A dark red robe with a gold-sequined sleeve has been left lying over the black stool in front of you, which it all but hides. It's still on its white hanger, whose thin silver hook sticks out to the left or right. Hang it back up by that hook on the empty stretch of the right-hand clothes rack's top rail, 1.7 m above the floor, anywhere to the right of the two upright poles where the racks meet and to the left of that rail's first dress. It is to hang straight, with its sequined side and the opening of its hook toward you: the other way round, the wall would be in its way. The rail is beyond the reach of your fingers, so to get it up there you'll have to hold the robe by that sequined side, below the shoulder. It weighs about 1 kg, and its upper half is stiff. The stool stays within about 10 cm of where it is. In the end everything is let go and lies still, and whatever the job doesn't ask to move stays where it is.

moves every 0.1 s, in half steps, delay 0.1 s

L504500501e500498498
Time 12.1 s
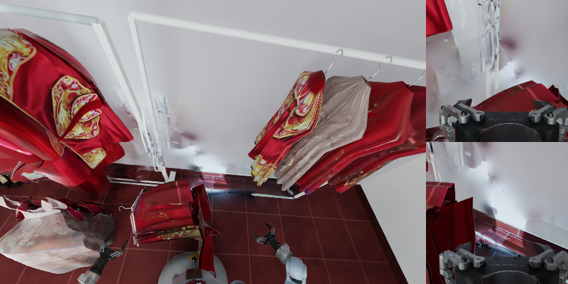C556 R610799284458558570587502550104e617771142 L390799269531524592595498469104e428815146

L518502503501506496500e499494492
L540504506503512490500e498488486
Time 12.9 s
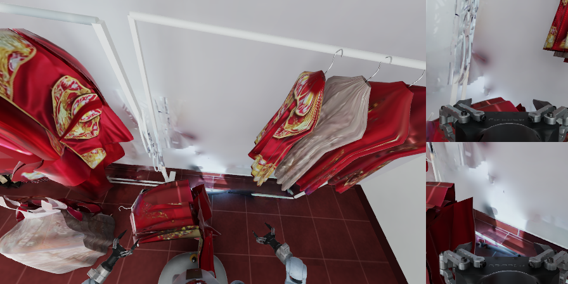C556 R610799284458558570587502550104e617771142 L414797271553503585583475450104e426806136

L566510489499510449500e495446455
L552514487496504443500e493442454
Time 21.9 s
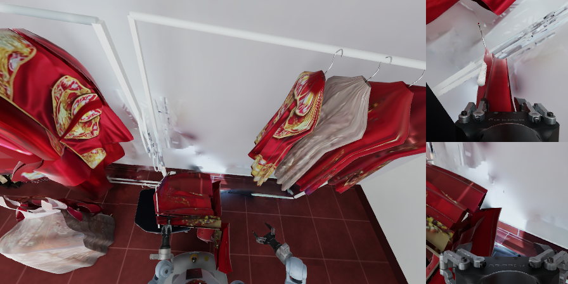C556 R610799284458558570587502550104e617771142 L455816300492498600552415502042e424809140

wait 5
L505498505e499504506
L519488519500506500490e497514518
L539472536502512502490e494528538
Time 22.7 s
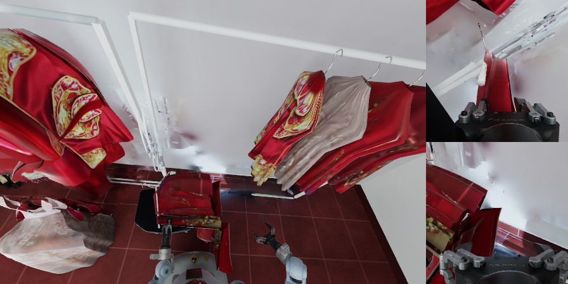C556 R610799284458558570587502550104e617771142 L456816302493498600552415502042e424811142

L559452551506516503490e494540558
L574432561507520505490e490550579
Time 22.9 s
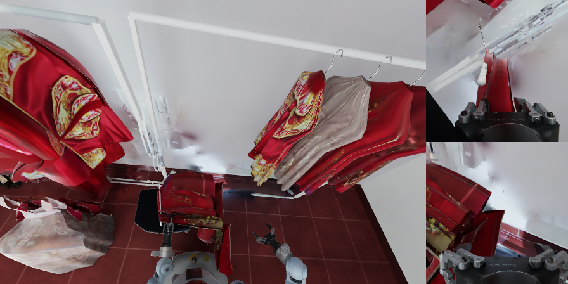C556 R610799284458558570587502550104e617771142 L463811308501497600554416497042e423815149

L587414565509524509490e488554597
L594396564512524516490e487552615
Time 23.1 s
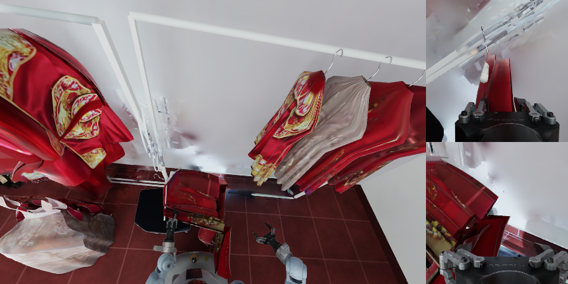C556 R610799284458558570587502550104e617771142 L473804314510496599558419491042e422821159

L595380558515524520490e487548629
L595370552517522525490e485540643
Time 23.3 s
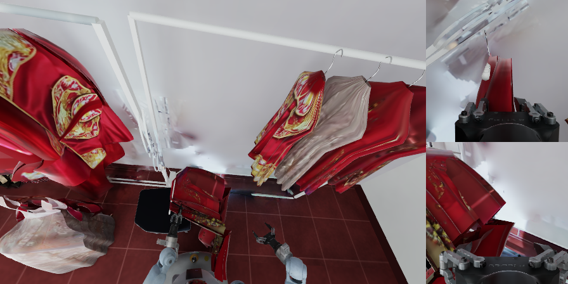C556 R610799284458558570587502550104e617771142 L482794320519493598563424483043e421825172

L591366542518520531490e486528654
L584362533521516535490e485512659
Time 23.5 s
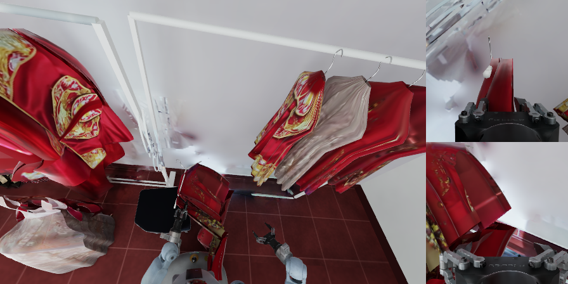C556 R610799284458558570587502550104e617771142 L491782324526491596571434475043e419827187

L570360520522512540490e483496659
L555362512524506542490e483482657
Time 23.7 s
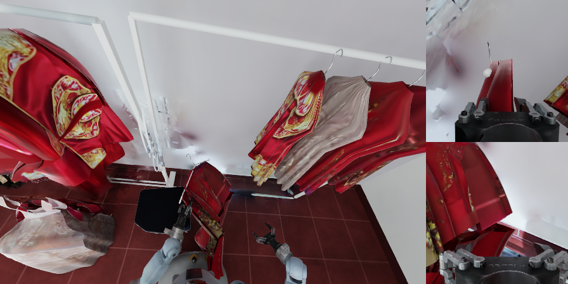C556 R610799284458558570587502550104e617771142 L497771326531490595579448468043e418827202

L540362504526500542490e486468650
L529364496528494541490e488458640
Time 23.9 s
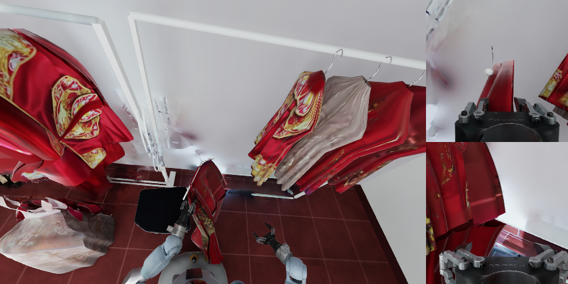C556 R610799284458558570587502550104e617771142 L500762327532488594585460466043e417824213

L518370490529492537490e488450626
L506376487530490533490e490446608
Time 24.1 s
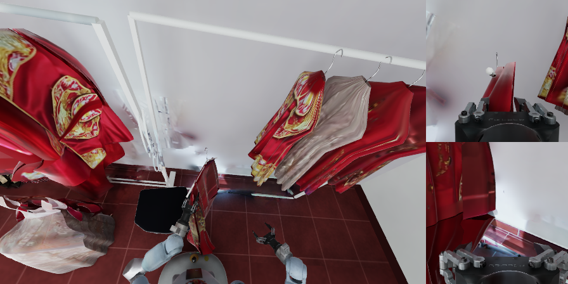C556 R610799284458558570587502550104e617771142 L502751326532485593590475465042e415820225

L496390485526486528490e491448590
L492410487523486522461e494452572
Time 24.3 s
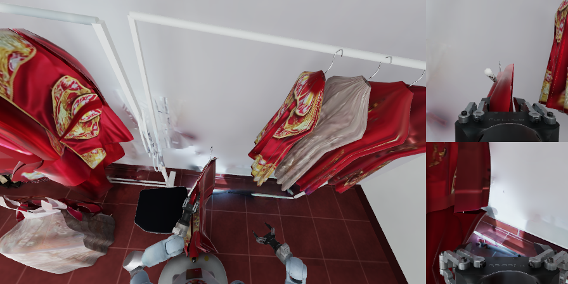C556 R610799284458558570587502550104e617771142 L502741325530480593594489467039e415815234

L494430487518490515462e494462552
L493456491511494508463e497476532
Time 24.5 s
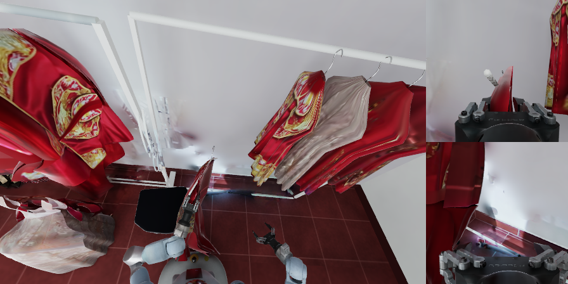C556 R610799284458558570587502550104e617771142 L502734324529476593595497470037e414812239

L495476495506496503464e500490514
L492490499
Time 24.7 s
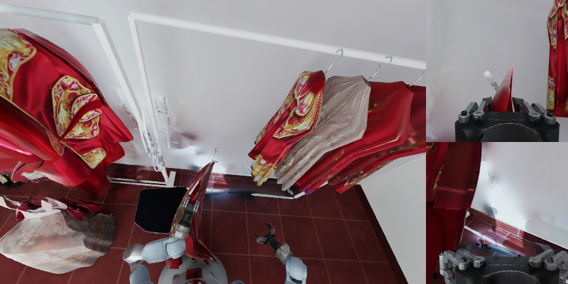C556 R610799284458558570587502550104e617771142 L502733324529475592595499470035e414810241

L492492501500498498466
L490490503502496498467
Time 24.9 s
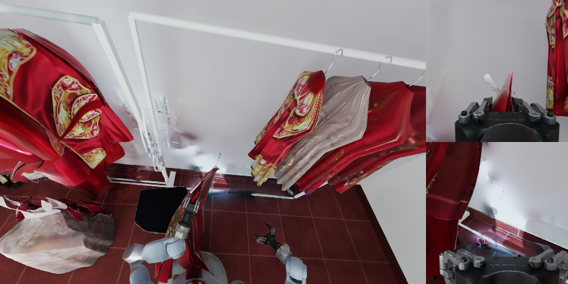C556 R610799284458558570587502550104e617771142 L502733324529475592595499470033e414810241

L490490503502496498468
L492490503500498498469
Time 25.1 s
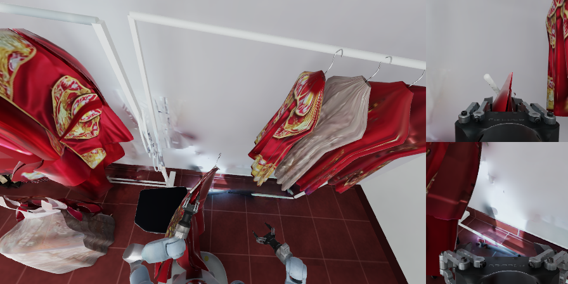C556 R610799284458558570587502550104e617771142 L502732324528475593596499471032e414810241

L494492501
L496496501
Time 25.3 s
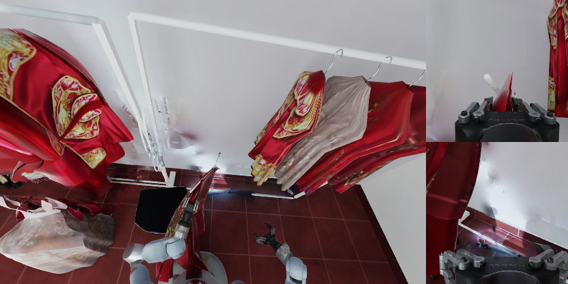C556 R610799284458558570587502550104e617771142 L501732324528475593596499471032e414810242

hold
L499494506502498500490e501496504
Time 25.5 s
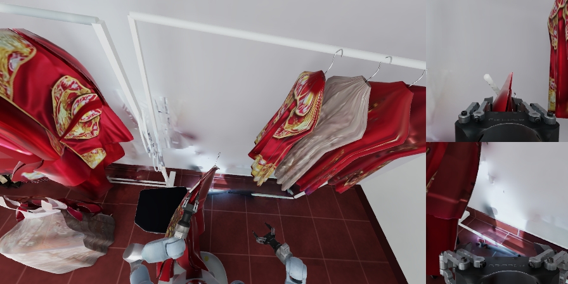C556 R610799284458558570587502550104e617771142 L501732324528475593596499471032e414810242

L498482524504496501490e503486521
L499462550508494503490e506470541
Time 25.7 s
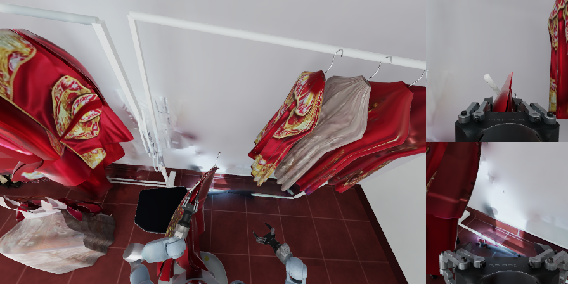C556 R610799284458558570587502550104e617771142 L501730325527473593596499472032e414808244

L497440574510490503490e509450562
L493414592514486504490e515430579
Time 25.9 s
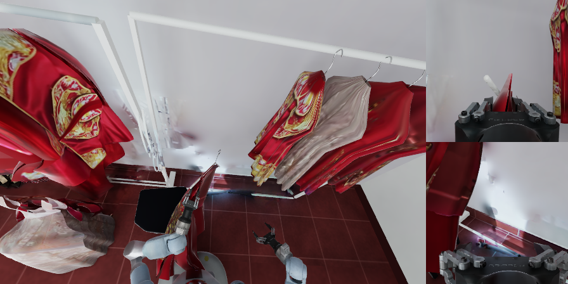C556 R610799284458558570587502550104e617771142 L501725332525471592597501474031e415804249

L487384603518484505490e516412587
L478358608519480505490e519392590
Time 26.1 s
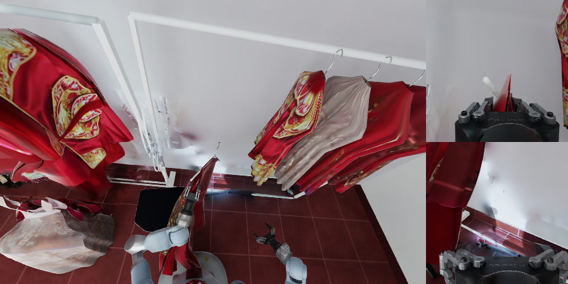C556 R610799284458558570587502550104e617771142 L500710345520464591598505481030e417793260

L469328603520478503490e521372588
L462302592522478501490e523356578
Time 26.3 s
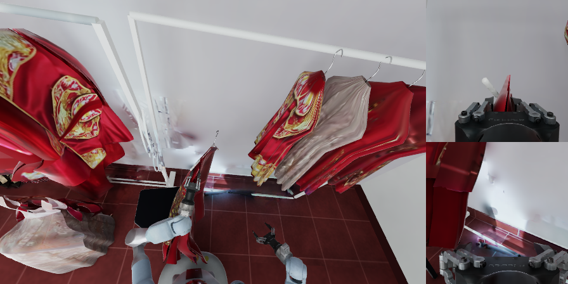C556 R610799284458558570587502550104e617771142 L498698352515460590599507486029e419784266

L457280575524478500490e525344566
L448266553525476498490e527336550
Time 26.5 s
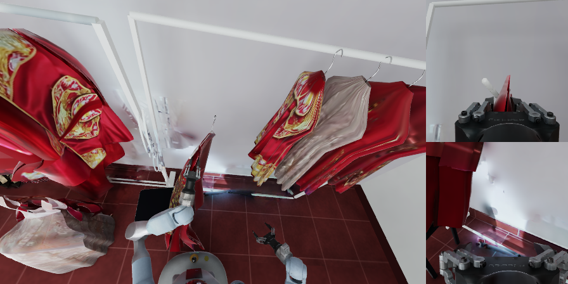C556 R610799284458558570587502550104e617771142 L494671361508451587600508496029e422765274

L443258528523476497490e527332534
L441258503523478495490e528334516
